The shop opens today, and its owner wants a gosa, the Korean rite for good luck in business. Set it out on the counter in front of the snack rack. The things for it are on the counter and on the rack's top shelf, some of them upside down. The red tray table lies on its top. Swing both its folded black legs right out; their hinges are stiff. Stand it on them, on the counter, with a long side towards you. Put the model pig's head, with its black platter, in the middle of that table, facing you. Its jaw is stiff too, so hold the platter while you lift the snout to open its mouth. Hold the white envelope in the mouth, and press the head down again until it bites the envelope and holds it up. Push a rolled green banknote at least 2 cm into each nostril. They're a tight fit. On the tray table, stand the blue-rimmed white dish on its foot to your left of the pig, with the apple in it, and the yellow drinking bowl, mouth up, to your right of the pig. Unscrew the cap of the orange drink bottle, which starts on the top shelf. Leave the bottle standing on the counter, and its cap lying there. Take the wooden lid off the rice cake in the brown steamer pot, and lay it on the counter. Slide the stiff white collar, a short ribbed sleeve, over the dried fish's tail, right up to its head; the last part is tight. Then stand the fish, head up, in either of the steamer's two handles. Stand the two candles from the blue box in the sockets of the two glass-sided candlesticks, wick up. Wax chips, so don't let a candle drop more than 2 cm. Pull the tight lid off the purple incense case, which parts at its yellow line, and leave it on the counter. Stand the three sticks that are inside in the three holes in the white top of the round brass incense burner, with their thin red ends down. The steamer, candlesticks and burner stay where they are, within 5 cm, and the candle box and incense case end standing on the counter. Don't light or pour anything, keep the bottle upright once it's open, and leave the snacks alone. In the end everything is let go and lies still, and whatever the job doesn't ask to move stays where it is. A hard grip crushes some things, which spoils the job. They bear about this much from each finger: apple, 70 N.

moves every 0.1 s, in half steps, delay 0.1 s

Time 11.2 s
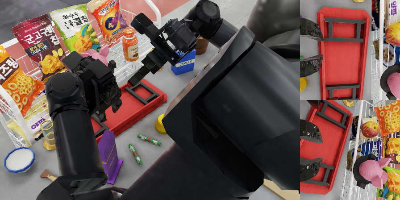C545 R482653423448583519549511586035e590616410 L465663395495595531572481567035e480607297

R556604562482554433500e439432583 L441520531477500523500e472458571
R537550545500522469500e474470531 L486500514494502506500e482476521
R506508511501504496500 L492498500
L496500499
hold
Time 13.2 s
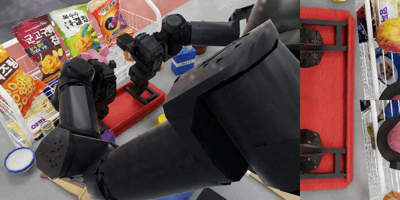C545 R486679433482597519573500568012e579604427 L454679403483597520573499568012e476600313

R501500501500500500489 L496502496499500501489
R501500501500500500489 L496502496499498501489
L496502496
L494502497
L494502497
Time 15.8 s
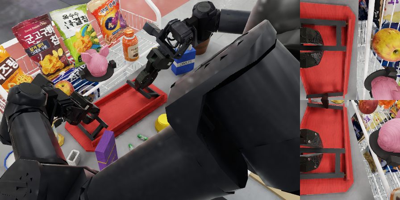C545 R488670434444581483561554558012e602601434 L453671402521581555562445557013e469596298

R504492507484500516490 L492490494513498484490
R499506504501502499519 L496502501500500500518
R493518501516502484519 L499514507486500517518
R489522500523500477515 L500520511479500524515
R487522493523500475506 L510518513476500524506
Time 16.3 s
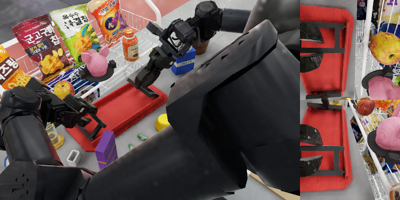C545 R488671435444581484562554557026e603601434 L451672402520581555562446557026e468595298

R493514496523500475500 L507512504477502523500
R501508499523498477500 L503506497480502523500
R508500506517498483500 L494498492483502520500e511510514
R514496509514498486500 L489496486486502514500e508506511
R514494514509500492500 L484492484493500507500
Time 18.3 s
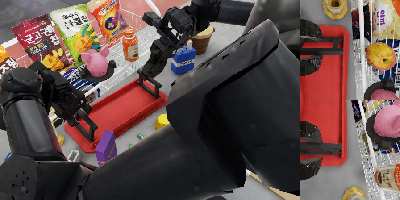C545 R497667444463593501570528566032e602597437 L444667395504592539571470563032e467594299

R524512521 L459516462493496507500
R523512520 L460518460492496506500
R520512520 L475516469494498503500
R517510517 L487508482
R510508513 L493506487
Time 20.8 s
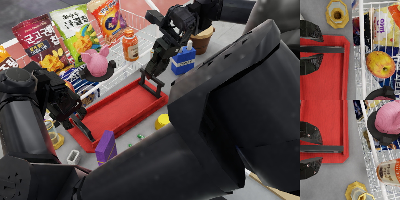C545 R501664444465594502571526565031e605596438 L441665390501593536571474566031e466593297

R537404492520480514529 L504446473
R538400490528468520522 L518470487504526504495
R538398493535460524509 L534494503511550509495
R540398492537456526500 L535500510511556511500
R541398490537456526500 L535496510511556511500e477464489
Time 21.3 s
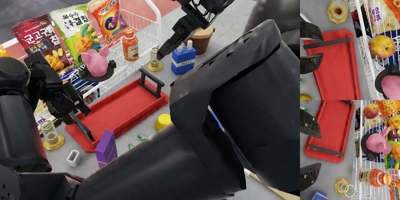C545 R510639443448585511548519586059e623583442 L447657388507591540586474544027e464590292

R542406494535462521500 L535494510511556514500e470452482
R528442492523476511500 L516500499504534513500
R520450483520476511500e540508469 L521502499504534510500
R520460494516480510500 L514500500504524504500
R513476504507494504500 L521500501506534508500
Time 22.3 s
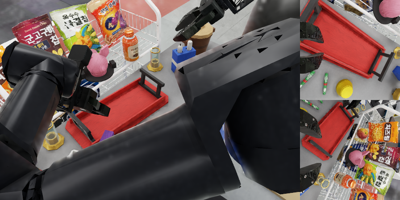C545 R518618441430571513519500598059e643569437 L464658392528587541591489459026e457576289

L541550502508558511500
L538560504511556511500
L524542496503532506500
L507518493499508501500
hold
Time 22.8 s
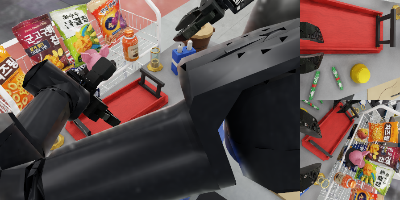C545 R518618441431571513518500598059e643569437 L472668393537587534567500426026e457578293

hold
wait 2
L507520507
L516538513
L527548513
L525548514
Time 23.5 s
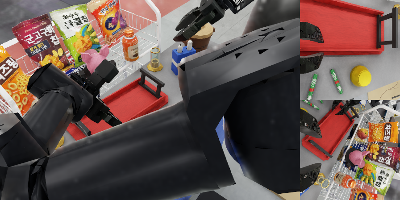C545 R518618441431571513518500598059e643569437 L473672395537586534567501426026e458579295

L520536511
L514524506
L507512501499500499474
L506506500499500499474
L506502500499500499482
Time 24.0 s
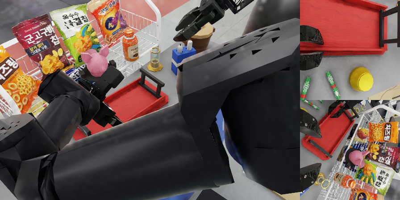C545 R518618441431571513518500598059e643569437 L476678397537587534567500426012e460583298

L503502500500500500495
L503502500500500500495
L503502500500500500495
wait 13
R490462501508480509500 L501466504506502506495
R477422503517460514500 L499432510510504510495
R473402510521456518500 L490410533528514523495
R473402510520456520500 L480408551544518538494
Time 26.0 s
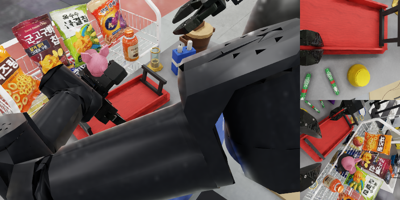C545 R515609441425566503498494600059e643569437 L476672398533587537565508424006e458580295

R475404506520458520500 L486416545545520540495
R475406506518456518500 L491422540544522538495
R486446506510476510500 L487424541544522541495e502496459
R497486511 L487424541544522541495e504500462
L491426542544520538495
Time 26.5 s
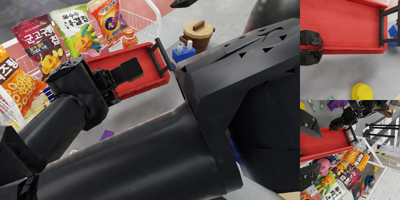C545 R510589441418556486469478593059e644565438 L472652409512574566538558428006e457576285

L487428541544520538495
L490428538544522538495
L487428538544520541495
L482428541544518541495
L484428541542520540495
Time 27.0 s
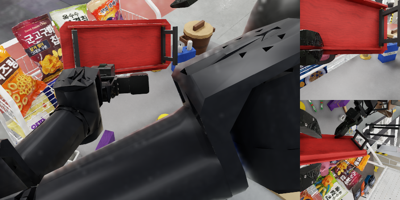C545 R510589441418556486470478593059e644565438 L469634420504544590498590456006e457576280

L484426541542520540495
L484424541544520541495e503512517
L484424541544520541495e503516525
L483426542545518540495
L487454527525510523495
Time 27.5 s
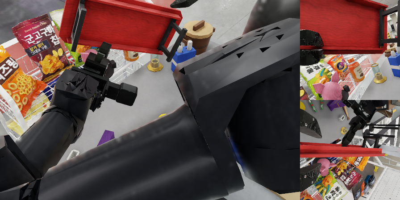C545 R510589441418556486470478593059e644565438 L466617430513509599459591498006e457578284

L493482510506500506495
L496486504
L497486503
L497488503
L497488503
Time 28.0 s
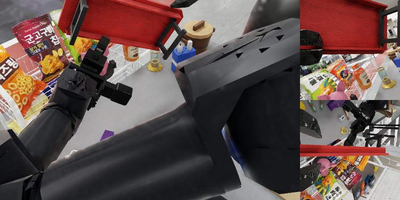C545 R510589441418556486470478593059e644565438 L465614432515504599453588504006e457578287

L499490501
L499492501
L497494500
L497496500
hold
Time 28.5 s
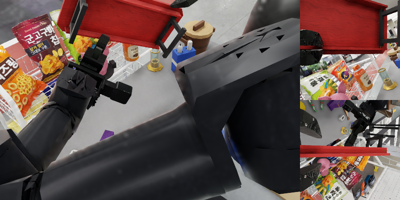C545 R510589442418556486470478593059e643565438 L465613432514503599453588504006e457578287

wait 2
R482514499
R462528496499498501500
R458536491
R459538493
R472528494
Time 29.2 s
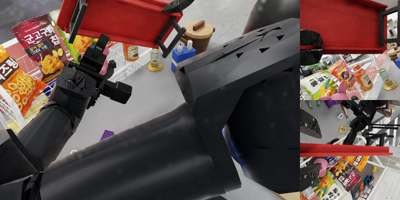C545 R502594441417554485469478593059e641558442 L465612432514503599453588504006e457578287

R486522497
R493510499499500499460
R499506499499500499460
R500502500497500500460
R501502499499500499467
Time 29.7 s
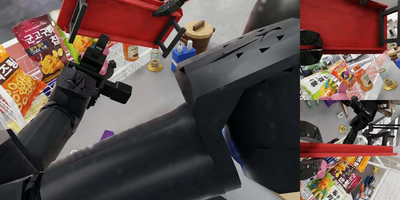C545 R499597440418555485469479593030e637548445 L465612432514503599453588504006e457578287

R500502500500500500473
R500502500500500500473
R500502500500500500473
R501500501
hold
hold
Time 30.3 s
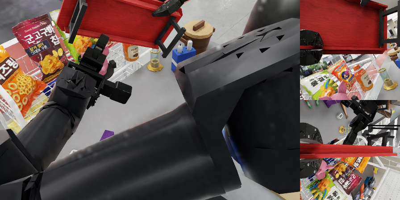C545 R499597440418555484469480593028e637548445 L465612432514503599453588504006e457578287

hold
hold
L500500500500502500522
L500500500500500500522
L499502501500500500518
R496496499 L501508499499500499508
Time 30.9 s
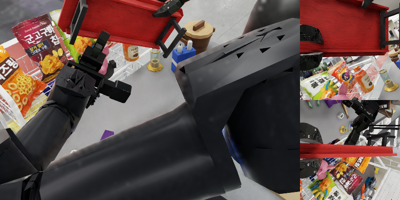C545 R500598441418556485469480593028e637548445 L465611433515502599453588506022e457578287

R496496499 L500510497
L500508497
L501506499
L500504500
L497502475
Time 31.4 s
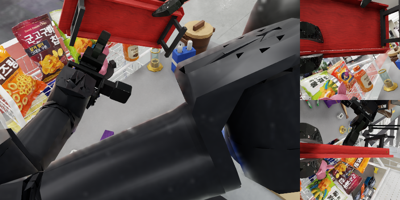C545 R499597440418555484469480593028e637548445 L465612433515502599453588505027e457578286

L493500450
L490500439
L493500439
L492502446509486480500
L489502455518470459500
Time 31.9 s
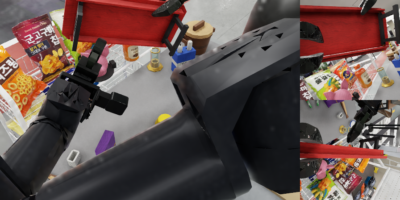C545 R499597441418555485469480593028e637548445 L462611420512500599455589506027e458576276

L500510458521468451500
L499508456521468451500
L496506456520468449500
L497506458521468448500
L497504458521468448500e544552482
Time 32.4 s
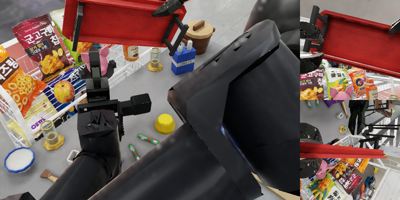C545 R499597441418555484469480593028e637548445 L459611409477482596494598517027e466586268

L497504458519468448500e547552482
L493502453517468446500
L493500453516468445500
L492500452514470443500
L493496450514472443500
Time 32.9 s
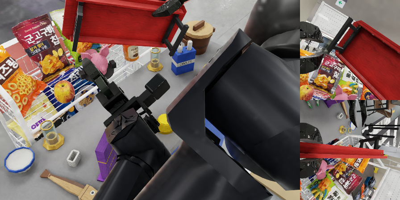C545 R499597440418555484469480593028e637548445 L456611397442488580532587536027e477597264

L489498446511474443500
L487496445510476442500
R507532482520500509490 L485494439506478441500e564532476
R513566465541498516490 L483492438504482439500e572538482
R519586439541496516490 L480492429503488438500
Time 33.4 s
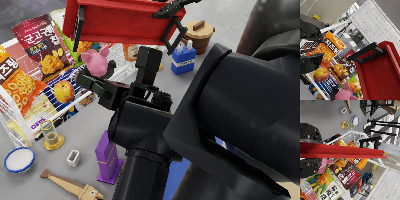C545 R500601440415552492470466589028e639554444 L454612383428521566564558551027e489605260

R519588439541496516490 L476490425500492438500
R516590442538496516490 L469484418494498441500
R514594446538496513490 L463478418496504442500e443480517
R506596458541496513490 L465478411492514435500e390410446
R494592469544496516490 L465478394489522424500e376362404
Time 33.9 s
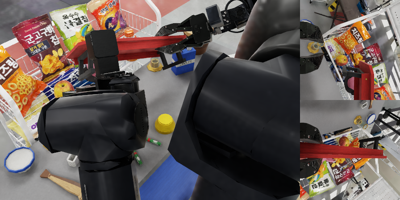C545 R502621429408537508477428565028e642567438 L453615368447556564584524549027e497610263

R483594477542498514490 L466468412493514442500e407378412
R477592486541498516490 L463456443499502470500e448412439
R467586496542498517490 L473478482
R463590503544498516490
R458588508545500517490 Le500476475
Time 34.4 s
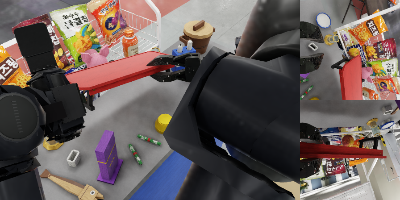C545 R496642426403516517490405529028e637594425 L448611356471571564591500541027e482593251

R458590511547500516490 Le499468467
R469586508531500509490 L500504494
R482580507517500506490
R490550504508500503490 Le500466472
R496528501 Le497458466
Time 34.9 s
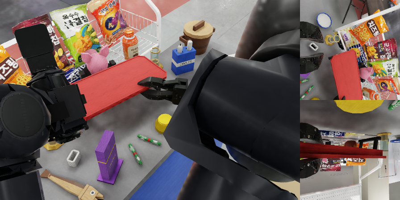C545 R488662427402500518500400501028e622609417 L448611356471571564591500541027e482589248

R499510501
R499510499
R500510497500500500523 L501498504
R501508499500500500523 L500498503e499478484
R501508499500500500520 Le500480486
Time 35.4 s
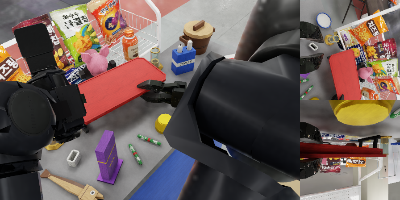C545 R487664427402499518501400500035e620610416 L448611356471571564591500541027e482585244

R501506499500502497509
R503506497
R503504494
R503506497
R503504500
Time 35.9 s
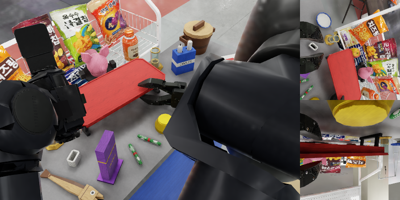C545 R487665427402500518500400500049e620611416 L448611356471571564591500541027e481583243

hold
hold
hold
hold
hold
R500500500500500500460
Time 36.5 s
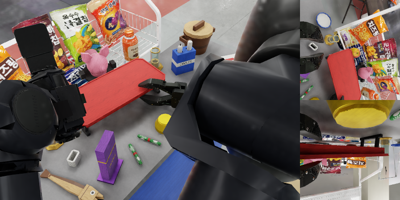C545 R488665427402500519500400500049e620611416 L448611356471571564591500541027e481583243

R500500500500500500460
R500500500500500500460
R500502500500500500473
R500502500500500500473
R500502500500500500473
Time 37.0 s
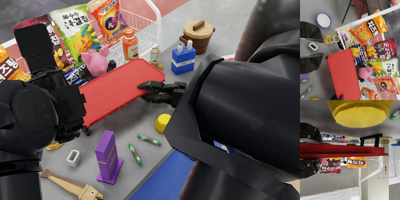C545 R488665427402500519500400500028e620610416 L448611356471571564591500541027e481583243

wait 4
R500496500
R500492500
R500486500500496500490
R500482500500494503490
R499484501500490503490
R494484500500486503490
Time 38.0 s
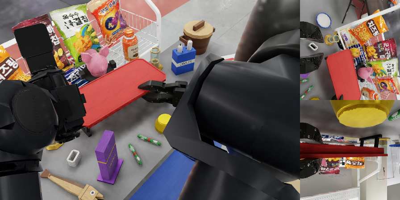C545 R488665427401502515498400501028e621609418 L448611356471571564591500541027e481583243

R494486506501486504490
R494486506501486504490
R496490504501490504490
R496490507501494504490
R496494504
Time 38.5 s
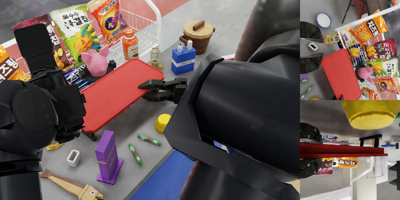C545 R488665426400501504499400501028e619607422 L448611356471571564591500541027e481583243

R496496504
R496500504
R497502503
R499502501500500500523
R499502501500500500523
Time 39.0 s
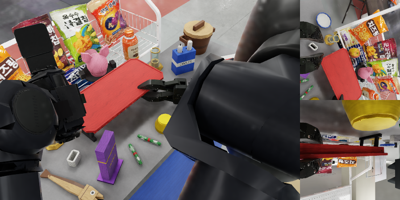C545 R488665427400500503500400500028e618607422 L448611356471571564591500541027e481583243

R499500501500500500520
R497496500501500501509
R497494500
R497494500
R497494500
